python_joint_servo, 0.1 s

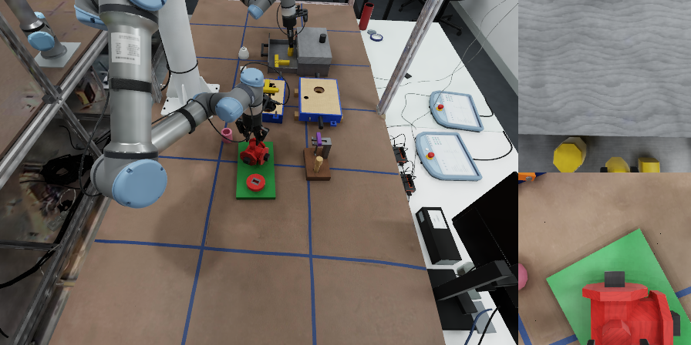R joints 39 -91 122 -84 117 -6, 355 -381 130, 1 0 -100, 92 -39 1, 42. L joints -48 -103 -104 -105 -114 -58, 518 393 115, 17 1 -99, 3 -100 0, 23. Camera 421 -1147 986, -3 58 -82, 100 6 1
right.servo_j([0.674, -1.588, 2.135, -1.465, 2.037, -0.102])
right.gripper.move(0.042)
left.servo_j([-0.839, -1.793, -1.811, -1.837, -1.987, -1.012])
left.gripper.move(0.023)

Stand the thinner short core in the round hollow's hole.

left.servo_j([-0.859, -1.791, -1.849, -1.795, -2.000, -0.997])
left.gripper.move(0.000)
